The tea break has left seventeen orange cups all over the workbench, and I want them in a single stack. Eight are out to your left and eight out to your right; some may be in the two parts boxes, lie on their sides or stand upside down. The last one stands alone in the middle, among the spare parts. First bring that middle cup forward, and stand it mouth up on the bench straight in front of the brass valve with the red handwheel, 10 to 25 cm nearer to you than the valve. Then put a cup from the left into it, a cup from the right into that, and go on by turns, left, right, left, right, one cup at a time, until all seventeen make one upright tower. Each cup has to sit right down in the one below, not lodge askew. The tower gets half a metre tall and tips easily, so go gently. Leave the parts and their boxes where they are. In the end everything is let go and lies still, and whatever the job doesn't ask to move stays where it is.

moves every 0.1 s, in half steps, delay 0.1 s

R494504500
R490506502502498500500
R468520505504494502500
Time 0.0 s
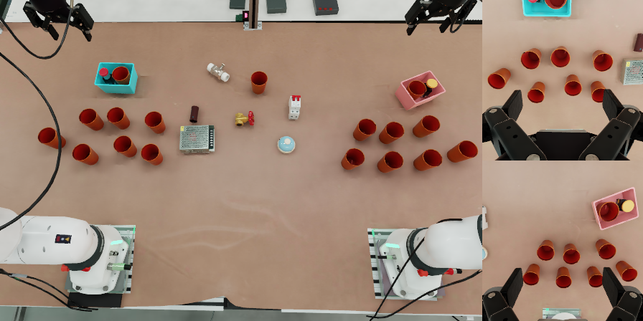C572 R626665400504600498600496506088e639597283 L381662391497600493600503498088e379595277

R446534509506492502500
R408556516510486504500
R380574520512482506500
R356590521516478508500
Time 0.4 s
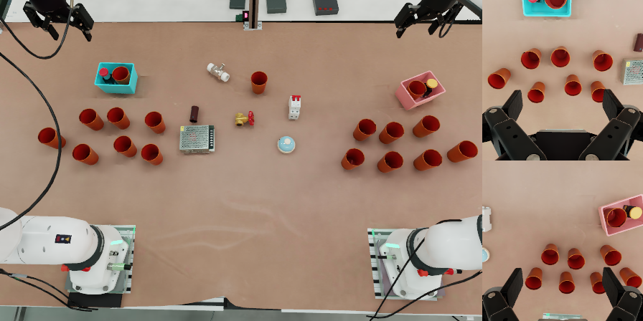C572 R614672402502600502599497515088e637597284 L381662391497600493600503498088e379595277

R344598521516476510500
R340602521516476510500
R340600521516478510500
R339600525518478510500
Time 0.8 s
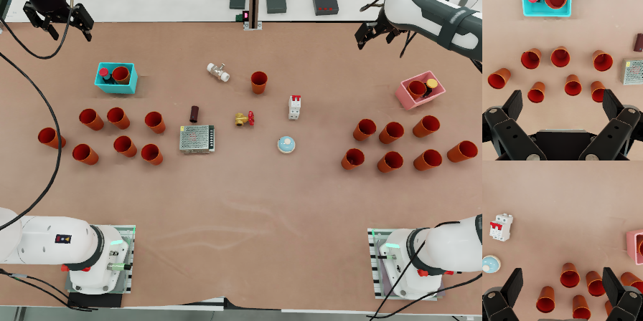C572 R592686405498600509596500527088e633599288 L381662391497600493600503498088e379595277

R339598527518478510500
R341598529518478508500
R343598531518476508500
R343598533518476508500
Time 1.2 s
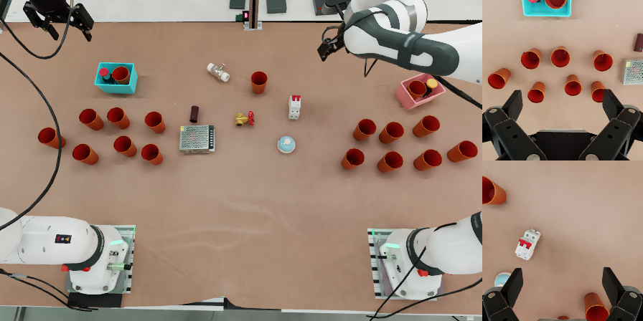C572 R565703408490598518591502541088e627604296 L381662391497600493600503498088e379595277

R341596535518476508500
R341592539518478508500
R339588543518478508500
R349584545518480508500
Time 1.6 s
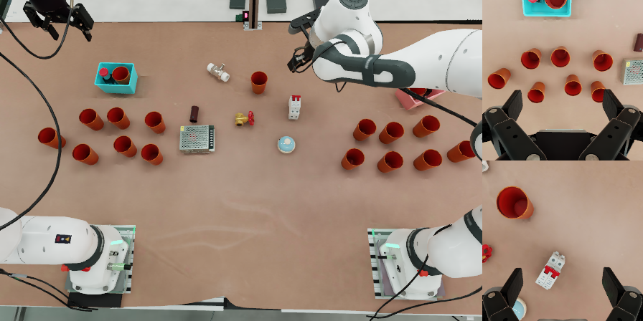C572 R542718410484596524585501553088e619612306 L381662391497600493600503498088e379595277

R357580545516480508500
R377572544514484508500
R391566544512488506500
R413558542510494504500
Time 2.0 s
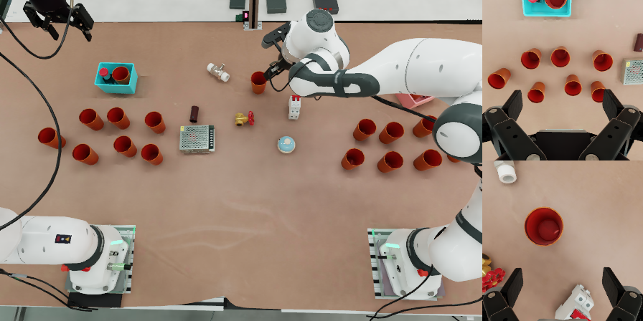C572 R525731413478594527579501561088e612623313 L381662391497600493600503498088e379595277

R427552541508498502500
R443544537506500502500
R453538533506502502500
R467530529506502502500
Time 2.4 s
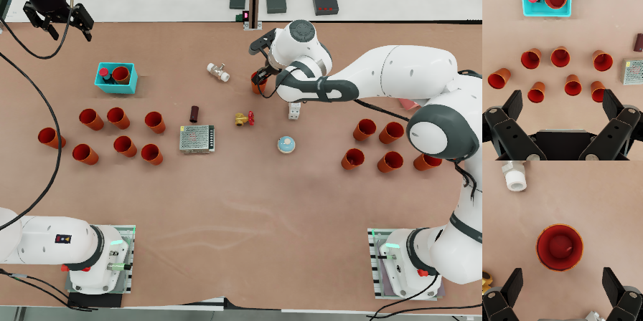C572 R518738415478594527578501563088e607630317 L381662391497600493600503498088e379595277

R477524528504502502500
R484516524
R488508522
R488500518
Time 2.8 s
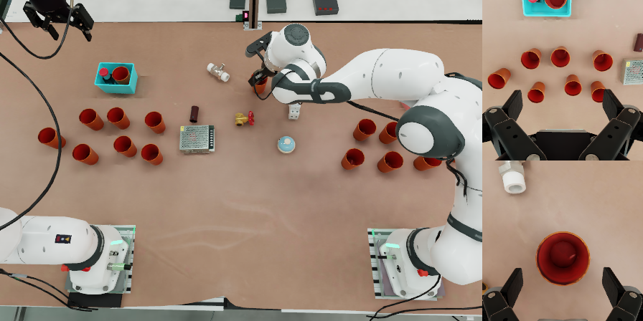C572 R516742417477594527578501562088e605634319 L381662391497600493600503498088e379595277

R490496514
R490494512
R492496512
R492496512
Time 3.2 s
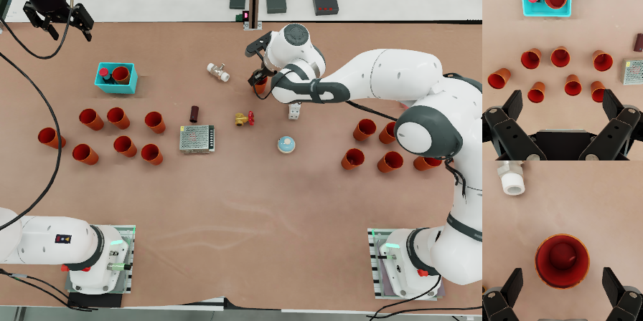C572 R516742417477593528578501562088e605635319 L381662391497600493600503498088e379595277

R492498510
R494500508
R496500504
hold
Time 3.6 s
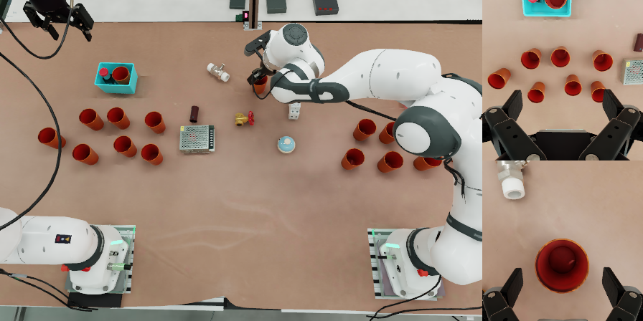C572 R515742419477593529579500562088e604636320 L381662391497600493600503498088e379595277

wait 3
R498508504502500500500
R494516508504502502500
R492532512
R492544512
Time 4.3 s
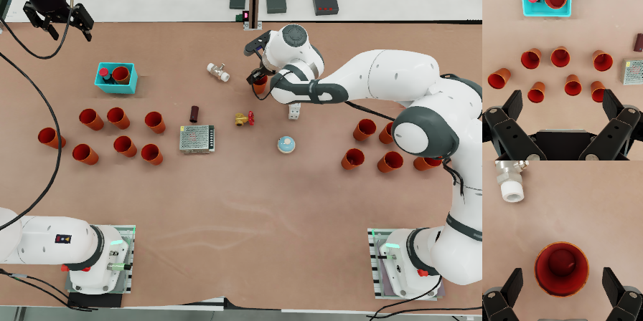C572 R514744420477592530579500561088e603638320 L381662391497600493600503498088e379595277

R492546512
R492542512
R494530510
R494518508
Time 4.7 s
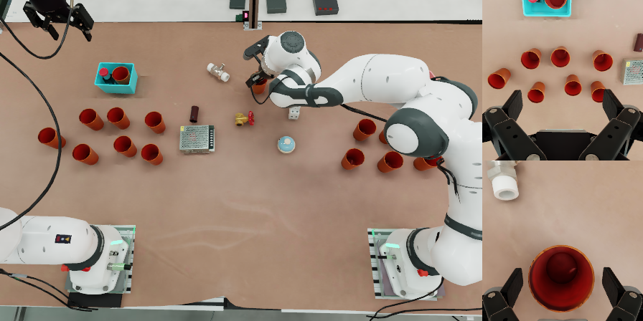C572 R514750420476592530579500561088e602641321 L381662391497600493600503498088e379595277

R496506506
R500500502
R502498500498500498500
R502498498
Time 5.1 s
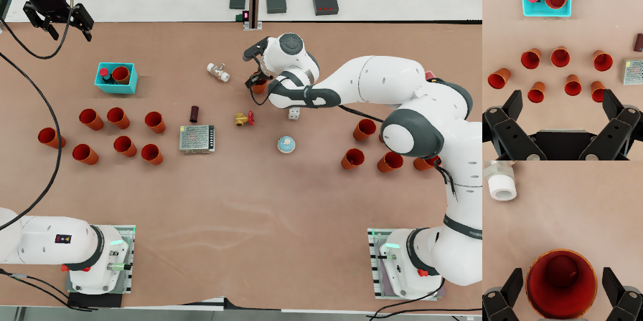C572 R513751421476592531579500561088e602643322 L381662391497600493600503498088e379595277

R502498498498500498460
R504500496498500498460
R504500496498500498460
R504500496498500498460
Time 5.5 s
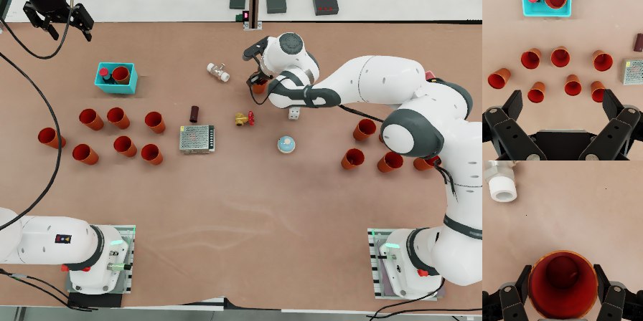C572 R513751421476592531579500561069e602643322 L381662391497600493600503498088e379595277

R504500496498500498460
R504500496498500498460
R504500496498500498460
R502500496
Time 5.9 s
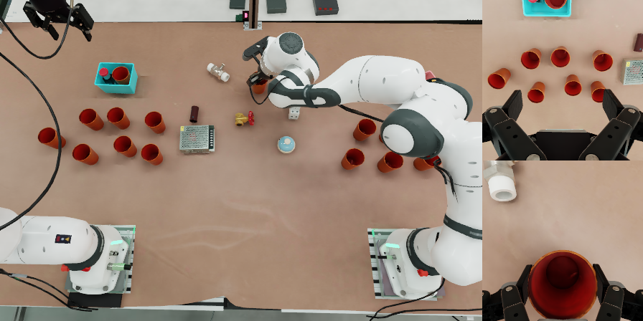C572 R513751421477592530579500561069e602643322 L381662391497600493600503498088e379595277

hold
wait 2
R502496498 L498504496
R502490498 L496508494
R502464498 L488526480498496500500
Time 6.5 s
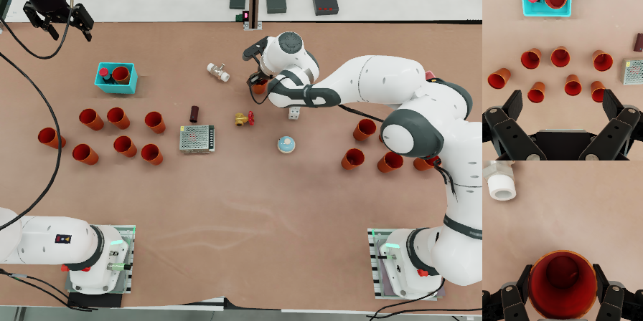C572 R514751421477593530579500561069e602643322 L381662391497600492600503498088e379595277

R502440498 L481544468498494500500
R500394496 L467572445498488498500
R498356494 L455594425500484498500
R495332464498502502490 L446612401500480496500
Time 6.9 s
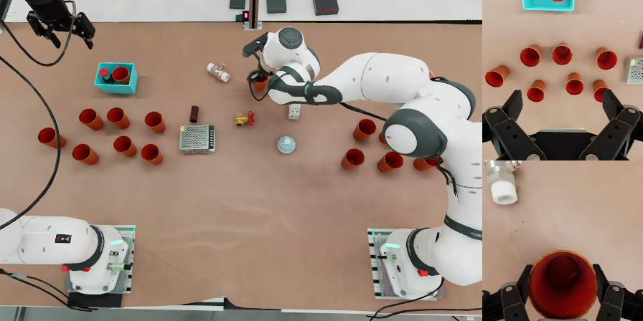C572 R514742422478593531579498561069e603638320 L378672387497599489600503501088e379595275

R491324436498504504490 L444622383500478496500
R484364384496510504490 L444628373500476496500
R483408340496514504460 L448630371500476494500
R484468306496518502460 L450630373500474494500
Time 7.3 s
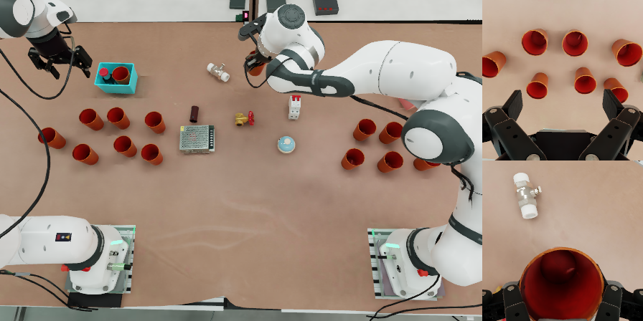C572 R509719413478592532582499558067e604626312 L368692373499599486599503510088e377593268

R488506294496518500460 L450630375500474494500
R492524300500520500490 L454626381500474494500
R496528310502520502490 L456620387500476496500
R495524322504518502490 L462610399502478496500
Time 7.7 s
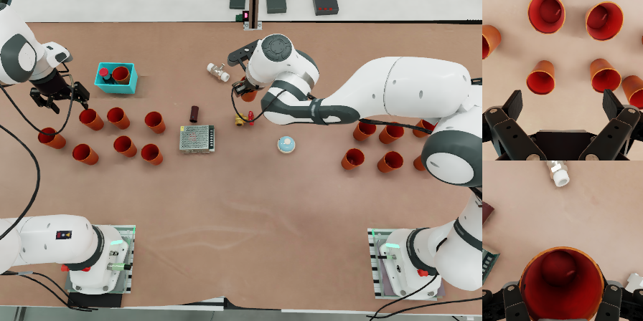C572 R503722383483594531587499549067e603616299 L359713356502598483598502521088e376593262

R495520330504518504490 L466600411502480496500
R497522348504514504490 L471586425502482498500
R497528364504512506490 L475578436502486498500
R498538392504506506490 L479568450502490498500
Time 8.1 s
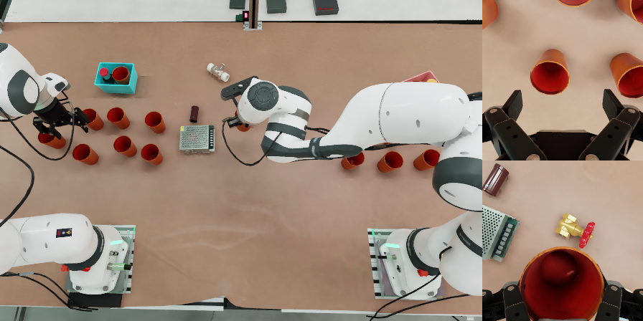C572 R500728358487594533591498541067e601611290 L354729344505598482596500529088e375593262

R500546412504502506490 L483566462502494500500
R503552440502500506490 L487558474
R501554460502500506490 L488552480
R498552478500498508490 L490542488
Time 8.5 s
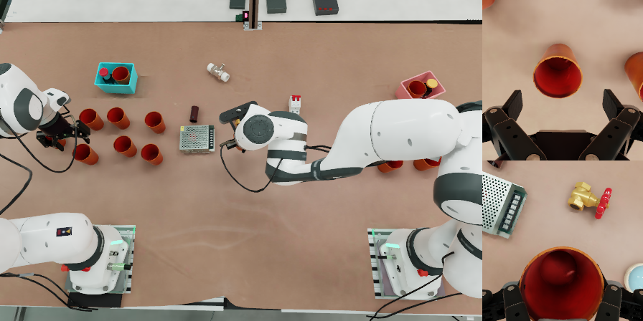C572 R500736347488593534592497539067e598611287 L352737339505598483595500532088e374593264

R494552490500498508490 L490536492
R494546496500498508490 L492524496
R492538498500498506490 L492518496
R490524496500498506490 L492510496
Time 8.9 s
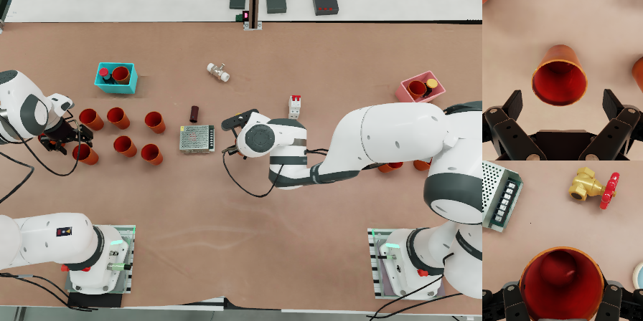C572 R501744346488593534592497539067e596613288 L352742338505598482595501532088e374593268

R488514496500498506490 L494504498
R486504498502498508490 L494502498
R486500498502498508490 L494502498
R486500498502498508490 L494502496
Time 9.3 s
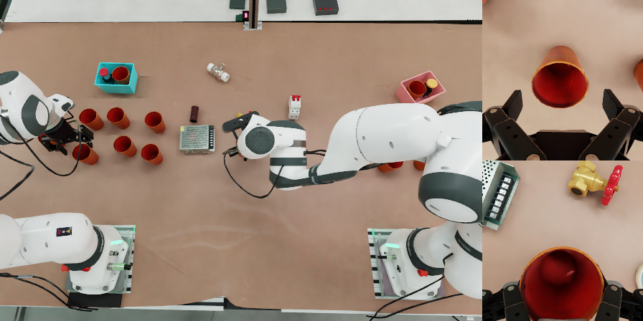C572 R501745346488593534592497539067e595614288 L352742338505598483595501532088e373593268

R488500498500498506490 L496502496
R488502498500498506490 L498500496
R492502498
R496502498
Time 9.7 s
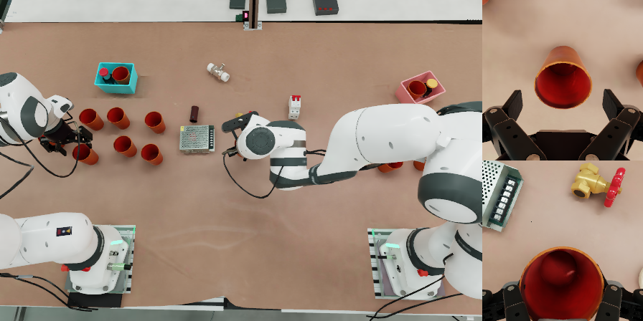C572 R499745345486593534592499540067e595614288 L351743338505598483595500532088e373593268

hold
hold
hold
hold
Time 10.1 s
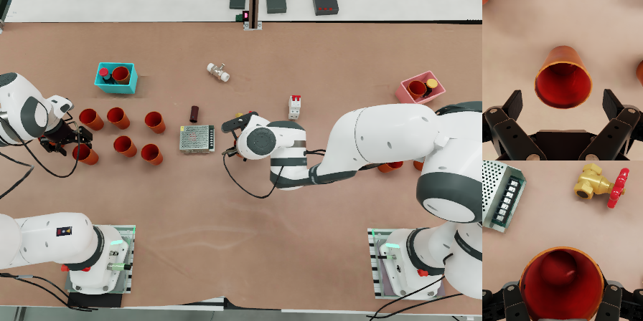C572 R499745345485593534592500540067e594614288 L351743338505598483595500531088e373593268

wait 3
R500504500 L500502504
R498508502502500502490 L500508506504500500500
R496512504 L500512506
R496518502 L500516502
R496522502 L500522500
R496522502 L500522500
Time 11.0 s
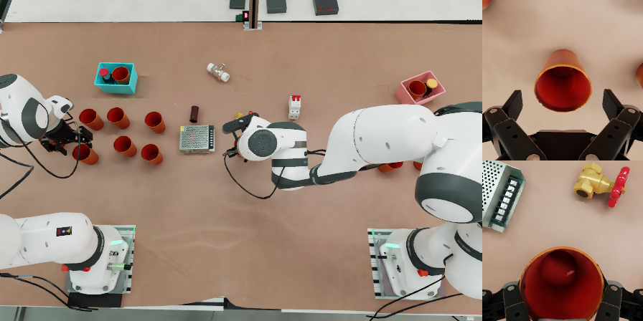C572 R499747345485592535592500540067e594615288 L351743338505599485595500531088e373593268

R496522504 L500524500
R494522504 L500528500
R494518504 L500528500
R492516504 L500530502
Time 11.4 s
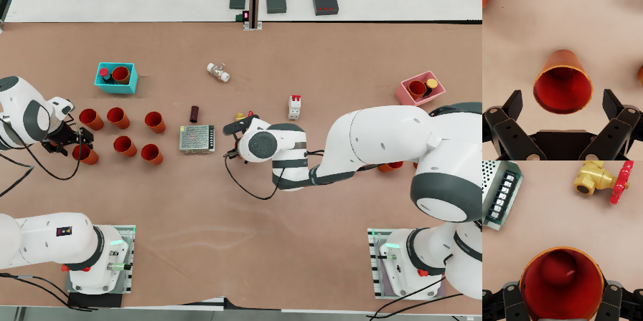C572 R500750345485593535592500540067e593616288 L351745338504599486595500531088e373594270

R492514506 L500532502
R492512506 L500530502
R492512508 L502530502
R492512508 L502532502
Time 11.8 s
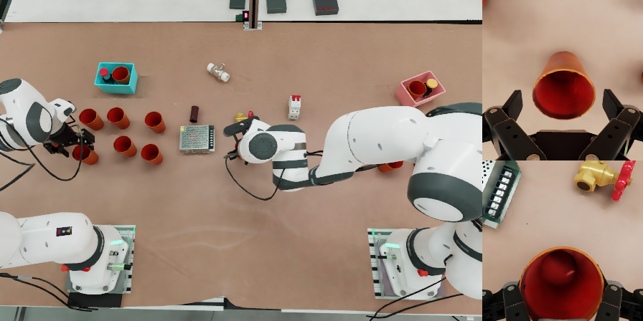C572 R500751345485593535592500540067e592617289 L351747338504599486595501531088e373594272

R490512508 L502528502
R490514506 L502524500
R490514506 L504520500
R490516508 L504516500
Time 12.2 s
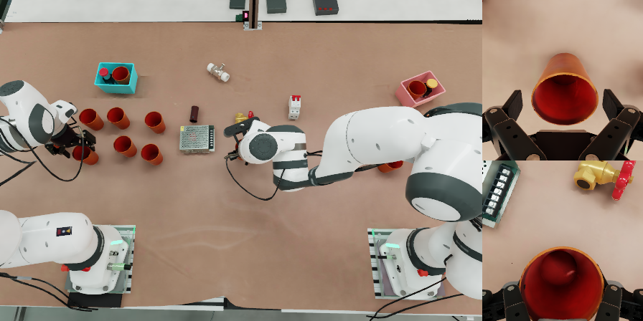C572 R500752345485593535592500540067e592617289 L351749338504599485595501531088e372594274

R488516508 L504514498
R488516508 L504514498
R488516510 L506512498496498496500
R488518510 L504512498
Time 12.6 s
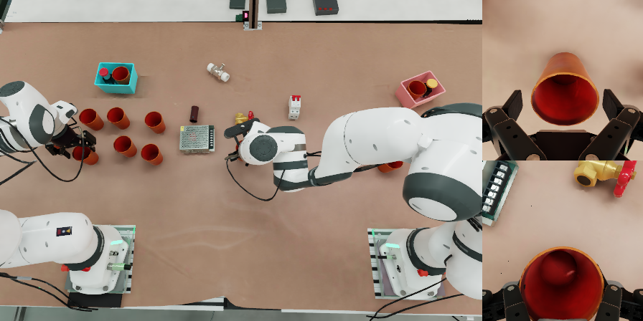C572 R500754344485593534592500540067e591618289 L351749337504599485595501531088e372594274

R486518510 L504512498
R486518510 L504512498
R484516512 L504512498
R484518512 L502510500
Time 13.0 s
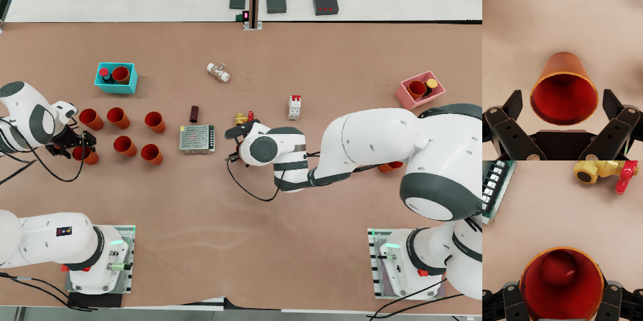C572 R500755344485593534592500540067e590619289 L351750337505599485595500531088e372595274

R500500500 L500500500500500500500
L500500500
L500496502
L500496504
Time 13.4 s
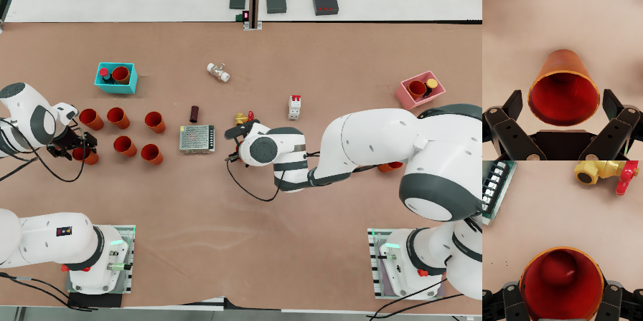C572 R500755344484592535592500540067e590619289 L352751336506599484595500531088e372595275

L500496504
R502500500500500500522 L500496504502500500460
R502500500500500500522 L500496504502500500460
R502500500500500500522 L500496504502500500460
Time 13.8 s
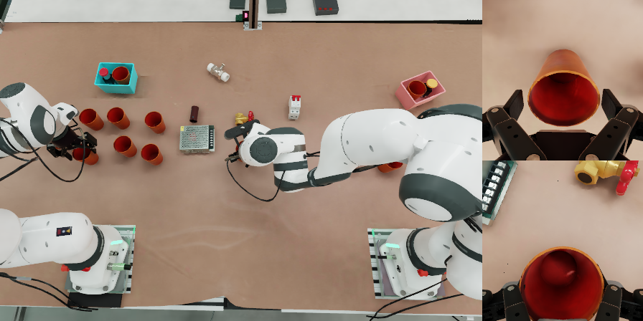C572 R500755344484592535592500540079e590619289 L352751336506599484595500531070e372595275

R500500500500500500516 L500496504502500500460
L500498502500500500460
L500498502500500500460
L500498502500500500460
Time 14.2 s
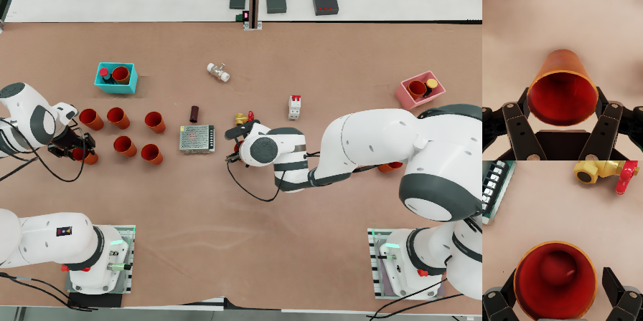C572 R501755344484592535592500540088e590619289 L351751336506599484595500531069e372595275

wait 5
R500492500 L502492502
R500486498 L502486500
R504460492 L502462498
R506434486 L502438496
